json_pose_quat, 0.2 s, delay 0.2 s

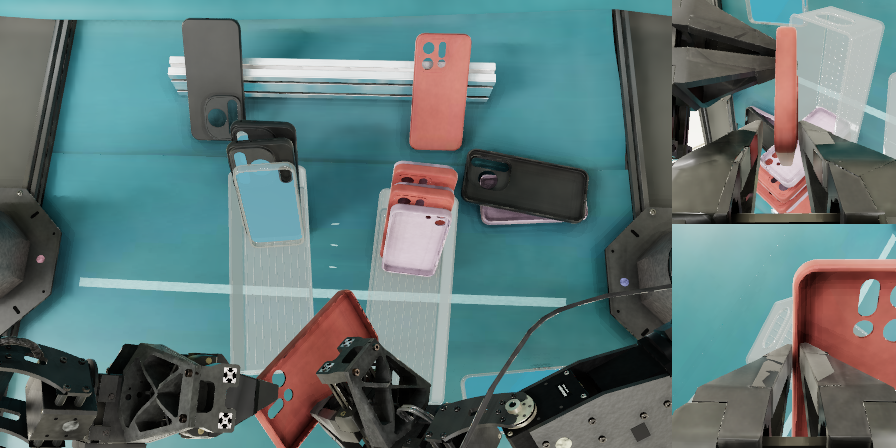R -175 -11 215, 1 69 -72, 71 50 49, 3. L -160 50 265, -1 -74 -68, 2 68 -74, 19. Camera -158 -31 790, 28 3 -96, 4 -100 -2
{"right": {"position": [-0.175, -0.011, 0.215], "rotation": [0.140, -0.362, -0.855, -0.344], "gripper": 0.003}, "left": {"position": [-0.160, 0.050, 0.265], "rotation": [0.002, -0.011, -0.915, 0.403], "gripper": 0.019}}

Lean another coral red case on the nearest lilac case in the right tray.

{"right": {"position": [-0.177, -0.011, 0.217], "rotation": [0.143, -0.360, -0.855, -0.346], "gripper": 0.000}, "left": {"position": [-0.158, 0.049, 0.264], "rotation": [0.002, -0.005, -0.915, 0.403], "gripper": 0.000}}
